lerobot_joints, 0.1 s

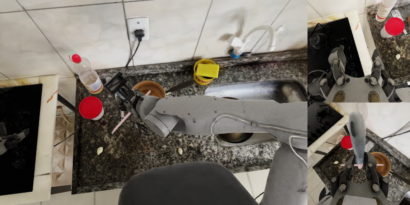R joints -146 71 158 -104 33 32 15, 477 109 267, 58 58 -57, 69 -72 -3, 24. L joints 62 29 -39 -103 -10 -23 -4, 409 524 211, 74 -19 -65, -25 -97 0, 78. Camera 185 21 908, 36 -4 -93, -12 -99 0
{"right_j1.pos": -145.9, "right_j2.pos": 71.0, "right_j3.pos": 158.2, "right_j4.pos": -104.1, "right_j5.pos": 33.3, "right_j6.pos": 32.3, "right_j7.pos": 14.8, "right_grip.pos": 20, "left_j1.pos": 62.1, "left_j2.pos": 28.7, "left_j3.pos": -38.7, "left_j4.pos": -102.9, "left_j5.pos": -9.7, "left_j6.pos": -23.3, "left_j7.pos": -4.3, "left_grip.pos": 65}

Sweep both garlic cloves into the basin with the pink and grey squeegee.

{"right_j1.pos": -146.4, "right_j2.pos": 76.0, "right_j3.pos": 159.9, "right_j4.pos": -104.8, "right_j5.pos": 32.5, "right_j6.pos": 29.7, "right_j7.pos": 14.8, "right_grip.pos": 0, "left_j1.pos": 62.1, "left_j2.pos": 28.7, "left_j3.pos": -38.7, "left_j4.pos": -102.9, "left_j5.pos": -9.7, "left_j6.pos": -23.3, "left_j7.pos": -4.3, "left_grip.pos": 65}
